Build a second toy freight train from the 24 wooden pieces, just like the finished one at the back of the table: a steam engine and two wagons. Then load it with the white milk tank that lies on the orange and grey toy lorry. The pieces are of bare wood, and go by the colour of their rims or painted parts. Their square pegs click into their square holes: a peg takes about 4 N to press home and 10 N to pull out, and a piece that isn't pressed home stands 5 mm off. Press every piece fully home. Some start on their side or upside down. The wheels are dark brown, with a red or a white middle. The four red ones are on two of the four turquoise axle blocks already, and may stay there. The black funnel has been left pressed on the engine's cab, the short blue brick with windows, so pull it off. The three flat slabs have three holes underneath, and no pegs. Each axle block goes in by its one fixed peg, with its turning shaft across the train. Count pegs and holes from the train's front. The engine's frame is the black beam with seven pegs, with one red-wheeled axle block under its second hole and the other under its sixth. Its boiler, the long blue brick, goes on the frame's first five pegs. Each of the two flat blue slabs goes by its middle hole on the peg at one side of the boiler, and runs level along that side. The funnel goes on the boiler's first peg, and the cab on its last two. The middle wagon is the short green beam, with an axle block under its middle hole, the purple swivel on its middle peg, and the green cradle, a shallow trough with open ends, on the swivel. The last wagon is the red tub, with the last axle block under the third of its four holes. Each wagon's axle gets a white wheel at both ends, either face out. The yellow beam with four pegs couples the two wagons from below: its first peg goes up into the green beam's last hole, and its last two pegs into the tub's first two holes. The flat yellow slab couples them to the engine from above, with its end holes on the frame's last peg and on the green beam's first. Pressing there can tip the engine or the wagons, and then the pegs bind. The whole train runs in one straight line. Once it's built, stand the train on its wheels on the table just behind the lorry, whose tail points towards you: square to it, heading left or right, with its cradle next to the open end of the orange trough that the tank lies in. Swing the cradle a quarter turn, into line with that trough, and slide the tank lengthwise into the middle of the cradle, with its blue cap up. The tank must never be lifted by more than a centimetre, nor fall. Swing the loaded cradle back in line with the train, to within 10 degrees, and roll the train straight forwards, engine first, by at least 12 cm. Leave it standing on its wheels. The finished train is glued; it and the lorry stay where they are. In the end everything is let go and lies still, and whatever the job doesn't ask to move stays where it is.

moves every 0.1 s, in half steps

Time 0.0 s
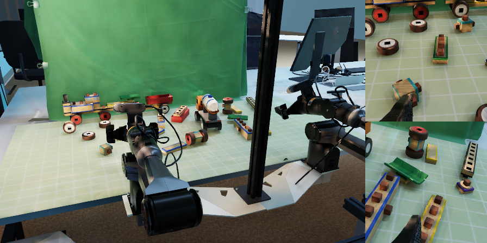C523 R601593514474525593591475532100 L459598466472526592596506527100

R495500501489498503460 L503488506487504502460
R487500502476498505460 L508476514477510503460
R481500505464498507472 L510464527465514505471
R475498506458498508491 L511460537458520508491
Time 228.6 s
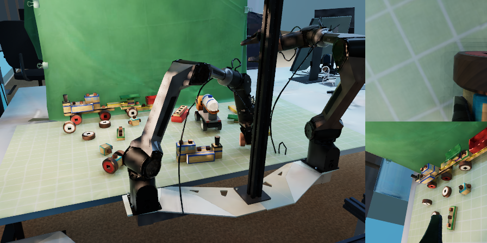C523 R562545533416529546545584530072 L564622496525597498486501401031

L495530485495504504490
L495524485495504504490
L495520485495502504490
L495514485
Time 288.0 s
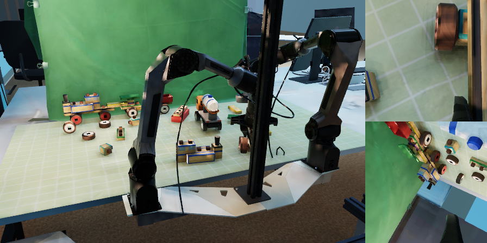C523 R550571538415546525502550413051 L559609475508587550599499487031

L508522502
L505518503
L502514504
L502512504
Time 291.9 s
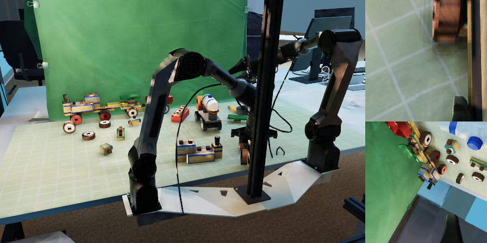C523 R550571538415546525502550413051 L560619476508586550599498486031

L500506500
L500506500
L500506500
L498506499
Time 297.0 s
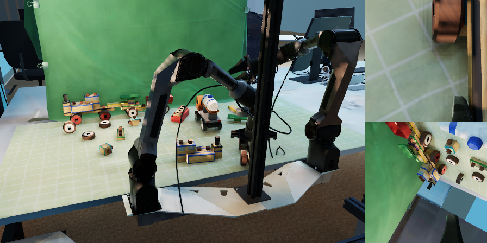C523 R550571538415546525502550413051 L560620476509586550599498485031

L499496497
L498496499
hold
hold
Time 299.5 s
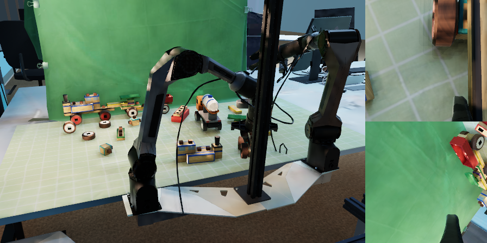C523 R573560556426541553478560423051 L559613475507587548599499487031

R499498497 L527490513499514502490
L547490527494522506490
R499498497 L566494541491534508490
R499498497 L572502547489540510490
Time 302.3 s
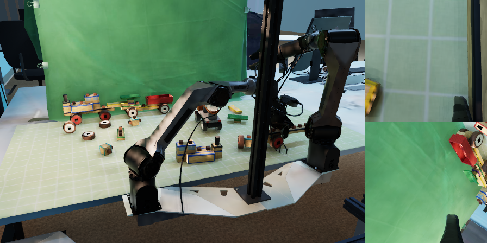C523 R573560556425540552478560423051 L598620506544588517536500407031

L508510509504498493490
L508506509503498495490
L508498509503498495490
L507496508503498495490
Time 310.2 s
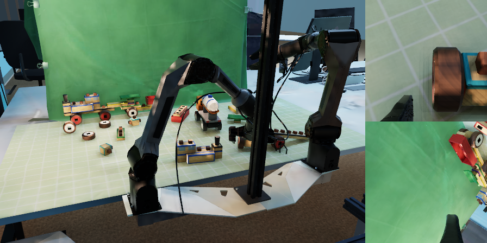C523 R573560556425540552478560423051 L561621492509572569599501487099

L505512526
L507508523
L510506522
L511506520
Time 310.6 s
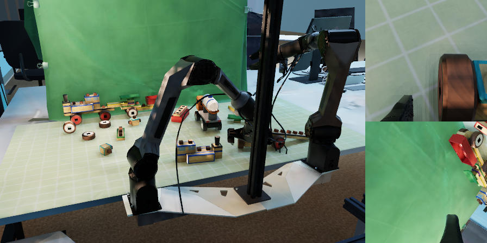C523 R573560556425540552478560423051 L561624495508572569599501487099

L510504519
L510504519
L510504519
L509502517
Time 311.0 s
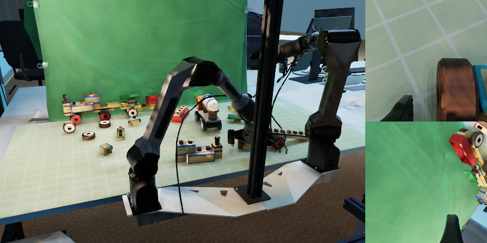C523 R573560556425540552478560423051 L562626496508572569599501487099

L508498514
L507494511
L508492509
L507492508
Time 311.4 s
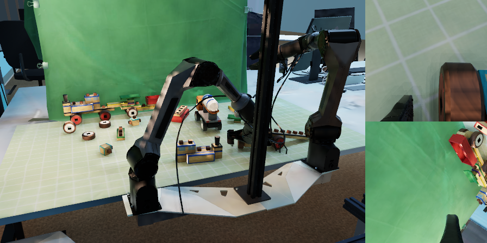C523 R573560556425540552478560423052 L561626497508572569599501487099

L508494507
L508494507
L508494507
L508494507
L508492507
L505494507
L504496505
L502498504
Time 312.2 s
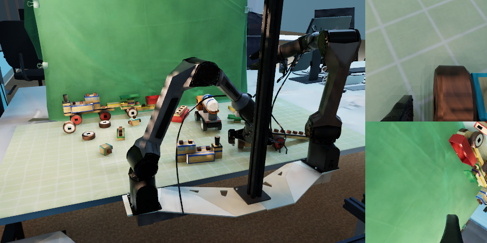C523 R573560556425540552478560423052 L562626497509572569599500487099

L502498504
hold
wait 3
L500498500500500500464
L500500500502500501464
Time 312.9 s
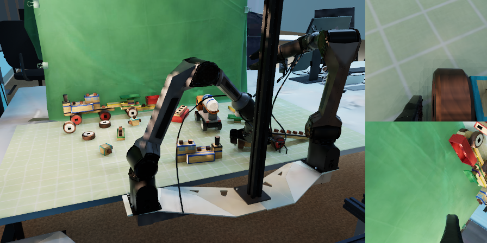C523 R573560556425540552478560423052 L563625498510572569599499487081

L500500500502500501477
L497498501500500500489
L497498501500500500489
L497500501500500500489
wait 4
L498476499
L497454498
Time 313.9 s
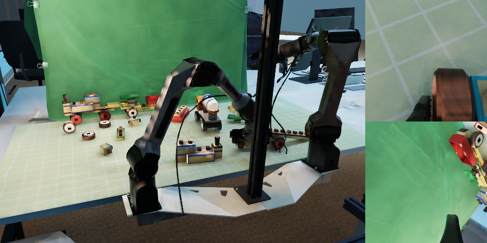C523 R573560556425540552478560423052 L563625498510572569599499486075

L486434496496510500490
L473422496492516498490
L463428492490528497490
L459446483487540495490
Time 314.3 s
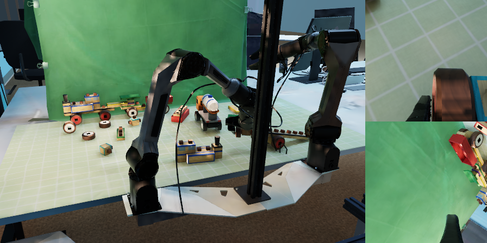C523 R573560556425540552478560423052 L559613498518574565597497477075

L477470484488546493490
L496486486492550491490
L515492502498550487490
L525494512505550484490
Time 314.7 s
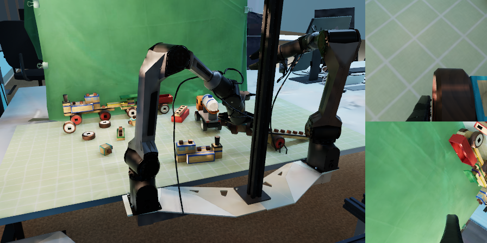C523 R573560556425540552478560423052 L557611498537575555588491453075

L532486533516546481490
L534478550525540477490
L537486563529534478490
L539498572532532481490
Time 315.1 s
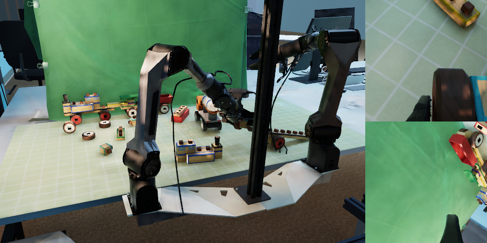C523 R573560556425540552478560423052 L561610506556565552574489434075

L537500563530524485490
L536500570528516484490
L533504575525510485490
L532508576525508485490
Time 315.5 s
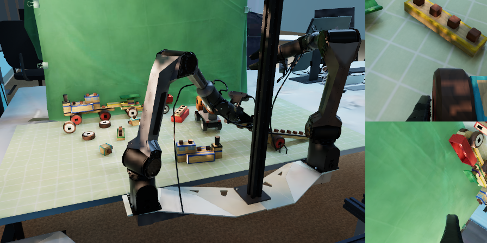C523 R573560556425540552478560423052 L566614517564555554567495426075

L522502557520506489490
L516506544518502489490
L511510537515500490490
L511510529512500491490
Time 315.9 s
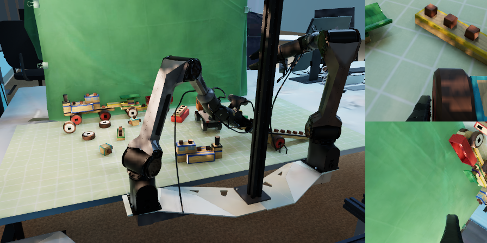C523 R573560556425540552478560423052 L567619524567549556565498424076

L509510521508500493490
L508508514506500494490
L506504513506498494490
L506498510504498493490
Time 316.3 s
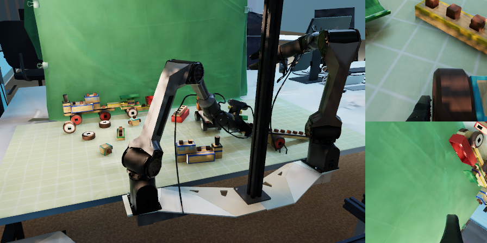C523 R573560556425540552478560423052 L567623525567549556565499424076

L506498510504498493490
L507498508504498493490
L507496508504498493490
L507498508504498493490
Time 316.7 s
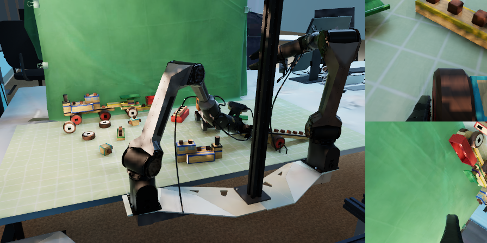C523 R573560556425540552478560423052 L568625525567548556565499424076

L505500507504498493490
L503500506503498495490
L501500505
L501500505
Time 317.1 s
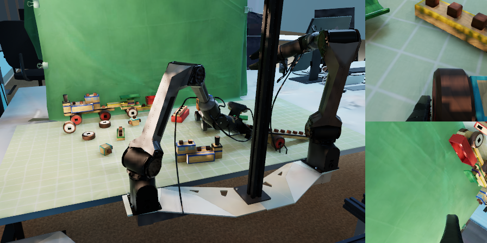C523 R573560556425540552478560423052 L568625525568546557564499423076

L501500505
L501500505
L500500504
L499500506
L500500504
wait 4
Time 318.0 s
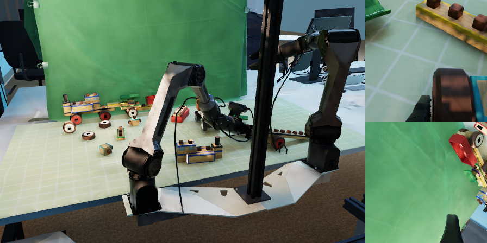C523 R573560556425540552478560423052 L568625526568546557565499424076

hold
hold
hold
hold
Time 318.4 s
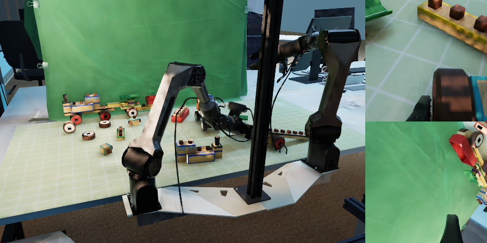C523 R573560556425540552478560423052 L568625526568545558565499424076

L500500500500500500522
L500500500500500500522
L500500500500500500515
L500496500
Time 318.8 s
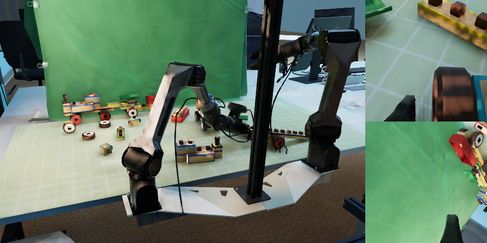C523 R573560556425540552478560423052 L568626526568546558565498424096

L500496500
L500496500
L500494500
R500528484494498490506 L486486487
R502554469486494480506 L472478477
